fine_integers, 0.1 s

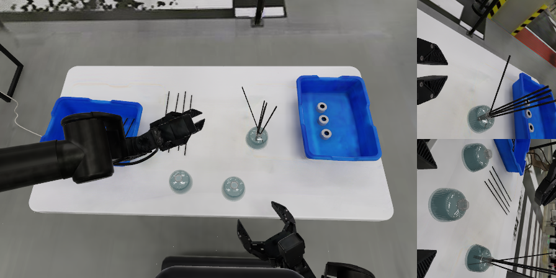R 260 -101 91, 79 42 -44, 47 -88 1, 103. L 498 60 193, 62 -53 -58, -79 -40 -47, 15. Camera 151 -1 856, 39 4 -92, 3 -100 -3
25960,-10086,9142,-23902,-6082,-15012,10320,49774,6004,19320,21806,-16912,14126,1540

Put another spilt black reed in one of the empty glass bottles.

24930,-9310,9595,-23624,-6089,-15161,10276,49154,7025,17784,24572,-13896,12328,1556
